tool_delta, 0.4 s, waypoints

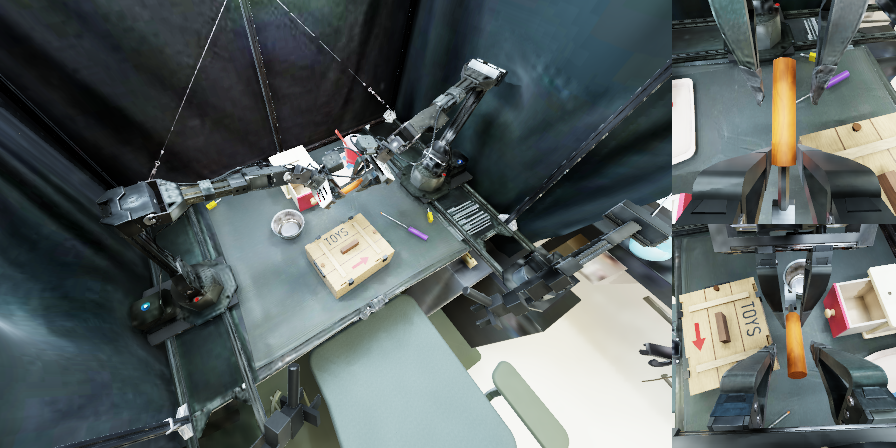R 58 607 520, -67 70 -25, -35 0 94, 37. L 15 635 507, 70 66 26, 35 0 -94, 17. Camera 837, 0 85 52, 100 0 0

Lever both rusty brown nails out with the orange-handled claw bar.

R501501516500501500499 L500500500500500500483
